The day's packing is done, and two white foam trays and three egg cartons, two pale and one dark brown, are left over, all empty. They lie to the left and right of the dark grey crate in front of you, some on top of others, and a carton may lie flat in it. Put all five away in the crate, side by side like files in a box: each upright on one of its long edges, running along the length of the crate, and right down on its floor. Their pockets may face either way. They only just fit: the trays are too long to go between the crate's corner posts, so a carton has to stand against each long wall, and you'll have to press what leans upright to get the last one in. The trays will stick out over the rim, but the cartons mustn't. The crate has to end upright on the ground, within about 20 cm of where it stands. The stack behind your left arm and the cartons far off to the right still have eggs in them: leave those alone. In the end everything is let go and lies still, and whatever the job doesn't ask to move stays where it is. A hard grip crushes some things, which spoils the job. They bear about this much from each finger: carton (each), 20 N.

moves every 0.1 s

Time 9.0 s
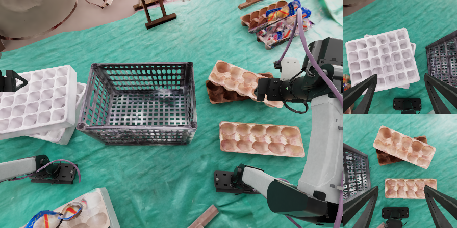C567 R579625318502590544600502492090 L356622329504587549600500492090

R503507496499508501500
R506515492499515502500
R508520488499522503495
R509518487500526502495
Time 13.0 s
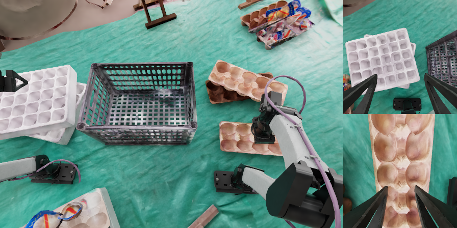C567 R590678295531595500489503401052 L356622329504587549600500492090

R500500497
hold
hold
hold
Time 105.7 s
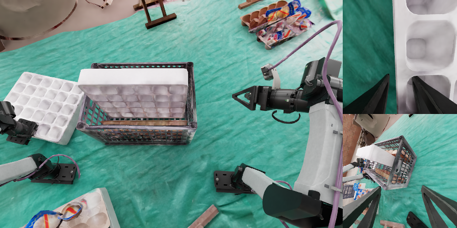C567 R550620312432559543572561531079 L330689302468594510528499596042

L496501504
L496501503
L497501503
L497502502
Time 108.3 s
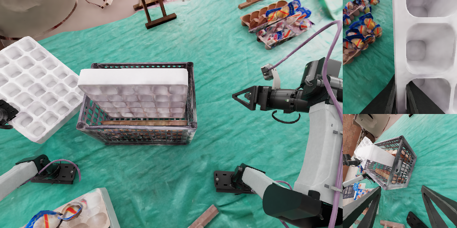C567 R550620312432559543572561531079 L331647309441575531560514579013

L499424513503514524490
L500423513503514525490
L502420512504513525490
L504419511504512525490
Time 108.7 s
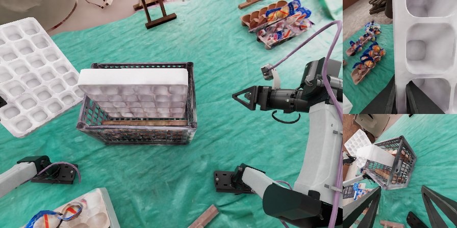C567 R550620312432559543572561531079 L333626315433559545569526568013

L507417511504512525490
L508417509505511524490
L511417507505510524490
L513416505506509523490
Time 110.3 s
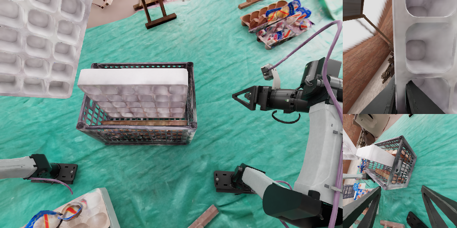C567 R550620312432559543572561531079 L371546323461504592565571525013

L524473490502513506490
L525477490503514506490
L528478489503516505490
L524480490503515503490
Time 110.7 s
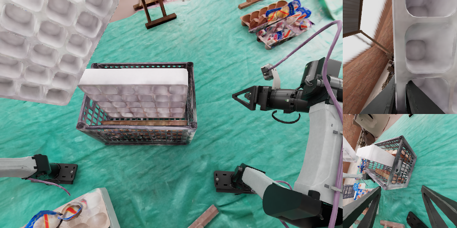C567 R550620312432559543572561531079 L383540320478501598559579513013

L528481490503515504490
L531482490503516504490
L530484489503516503490
L532485489504516503490
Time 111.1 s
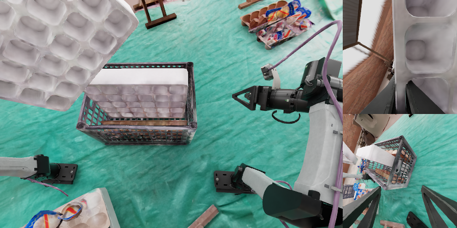C567 R550620312432559543572561531079 L394538318492500600553585505013

L534486488504517504490
L533486488504517504490
L538489488504517505490
L541491488505517506490
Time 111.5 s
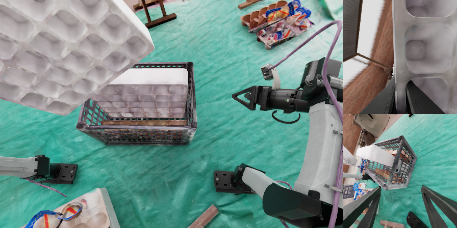C567 R550620312432559543572561531079 L405537315505498600544590499013

L540491486505517505490
L542494486505516506490
L543495486505516506490
L546498486505515507490
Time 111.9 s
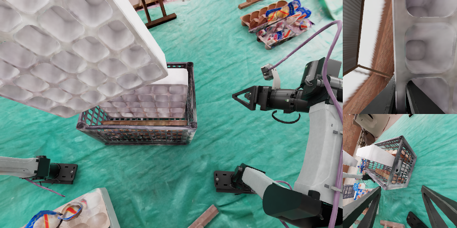C567 R550620312432559543572561531079 L418539311518497598533594496013

L534496490504512504490
L533499490504511504490
L534501490505511505490
L540503488505512506490
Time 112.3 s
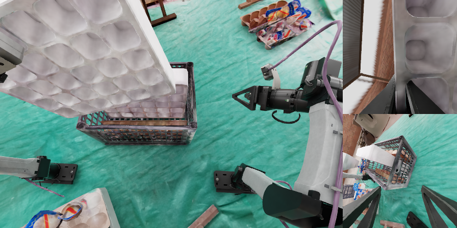C567 R550620312432559543572561531079 L427541310525498597523597497013

L532500490504510503490
L533502491504509504490
L534506492505508505490
L536508492505508506490
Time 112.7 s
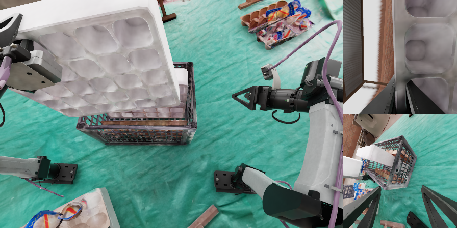C567 R550620312432559543572561531079 L439547308530498595510600499013

L531505493504507504490
L527503494504507502490
L521501495503506501490
L518500495503505500490
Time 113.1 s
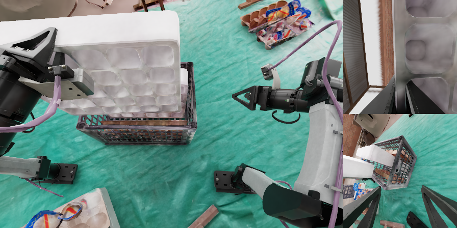C567 R550620312432559543572561531079 L447552308532499595500600501013

L517499496503505499490
L515499495503505499490
L513498495502505498490
L512495495502505497490
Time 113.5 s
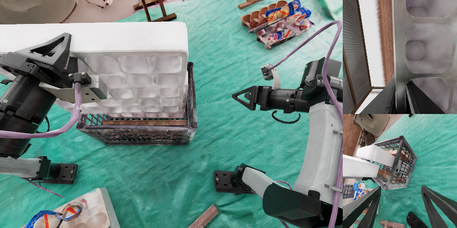C567 R550620312432559543572561531079 L451555308533499595495600503013

L511495495502505497490
L511496495502505498490
L512497495502505498490
L510495495501505497490
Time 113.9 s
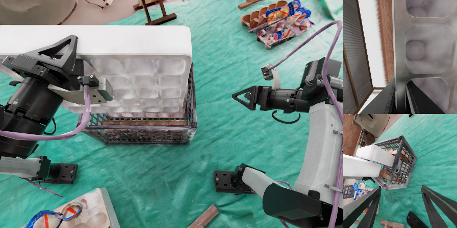C567 R550620312432559543572561531079 L453556308533499595492600504013

L508494495501505496490
L506492495501505496490
L504491495501505495490
L503491495501505495490
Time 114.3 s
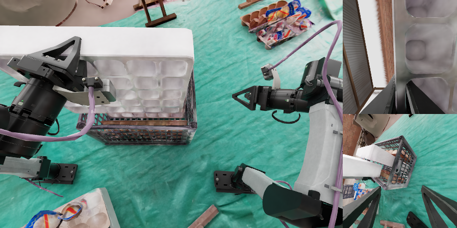C567 R550620312432559543572561531079 L454556308533499595491600504013

L503491495501505495490
L503492496500504495490
L501493497500503496490
L499495498500502497490
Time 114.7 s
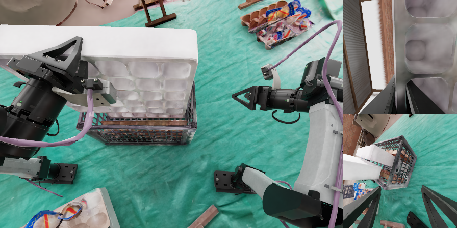C567 R550620312432559543572561531079 L455555307536497593494600505013

L498495499
L497495500
L496496500
L496496500
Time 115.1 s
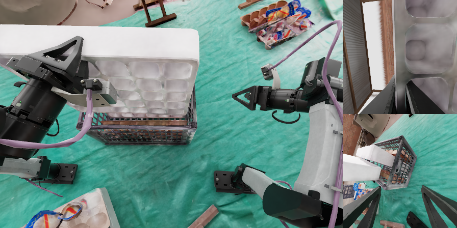C567 R550620312432559543572561531079 L456555307537497593495600505013

L496496500
L496496500
L496497500
L497498500
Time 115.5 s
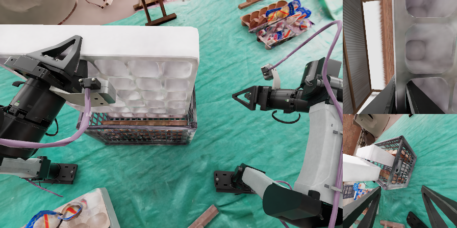C567 R550620312432559543572561531079 L456555307537497593496600505013

L497499500
L497499500
L497499500
L498499501
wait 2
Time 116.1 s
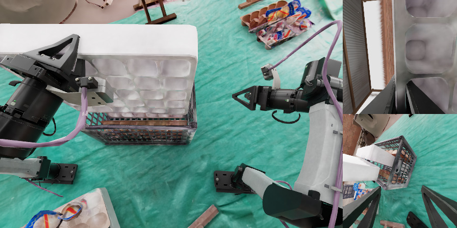C567 R550620312432559543572561531079 L455554307537496593497600505013

hold
L501505504
L502509508499499501490
L504512511
L505516513498500501490
L507521512498500502490
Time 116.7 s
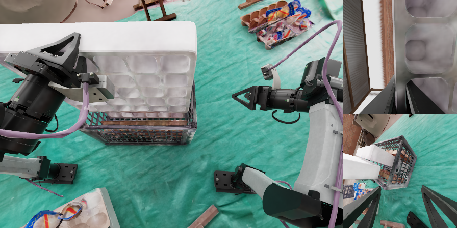C567 R550620312432559543572561531079 L455555309536497593498600504013

L507524510498501503490
L506528507498501503490
L505529506
L503531505
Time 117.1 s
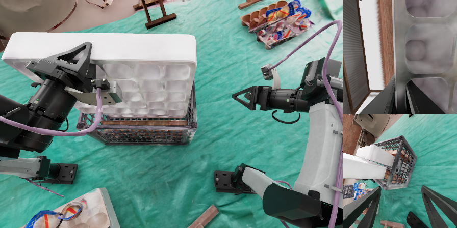C567 R550620312432559543572561531079 L456563311536500593494600502013

L503532505
L502532505
L502532506
L501525507
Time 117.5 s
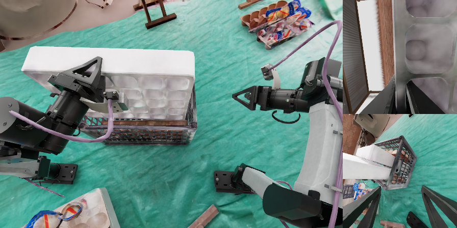C567 R550620312432559543572561531079 L456574311537501593493600502013

L501519508
L500513508
L499511508
L499513507
